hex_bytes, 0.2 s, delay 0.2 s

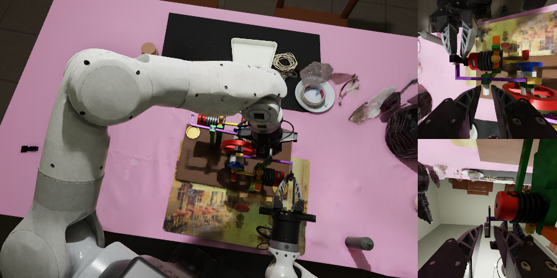R 222 770 140, 16 -7 98, -98 7 17, 20. L 168 760 226, 22 95 -20, -95 25 17, 19. Camera 960, 0 95 33, 100 0 0

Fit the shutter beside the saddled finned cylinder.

7FD8047ED800800800C0D7FA7FE7F8800800800C3B
